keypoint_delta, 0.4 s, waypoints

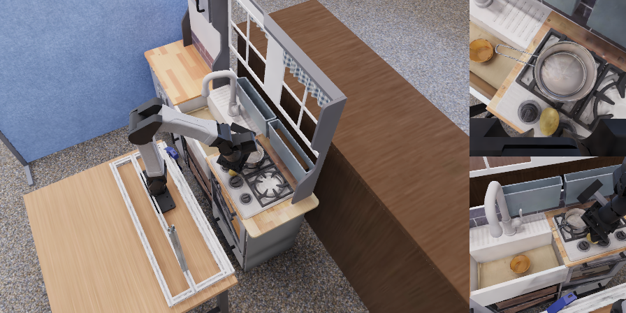R -5 1164 737, 19 91 37, 87 2 -49, 47. Camera 1209, 0 83 56, 100 0 0

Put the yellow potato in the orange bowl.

R513521510486505487482507499
